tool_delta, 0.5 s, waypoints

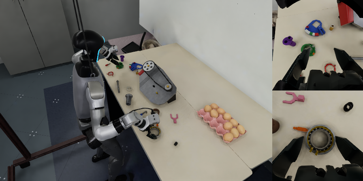R 95 844 601, 64 76 11, 14 2 -99, 80. L -135 780 1174, 71 70 10, 15 -1 -99, 66. Camera 863, 0 67 74, 100 0 0

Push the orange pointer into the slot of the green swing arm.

R498502500499500500461 L500500500500500500499
